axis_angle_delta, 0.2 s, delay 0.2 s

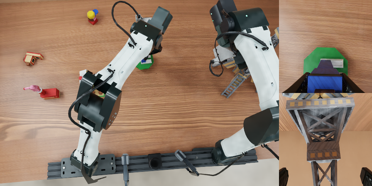R 319 -332 247, 12 -71 -70, 99 10 6, 82. L 427 11 127, 41 7 -91, 6 -100 -5, 24. Camera -4 50 883, 31 -1 -95, -7 -100 -1

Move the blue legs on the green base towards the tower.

right position: 0.0 0.0 0.0; gripper: 8.2
left position: -5.9 -2.1 3.3; rotation: -0.14 -0.04 -0.99 21.1; gripper: 0.7
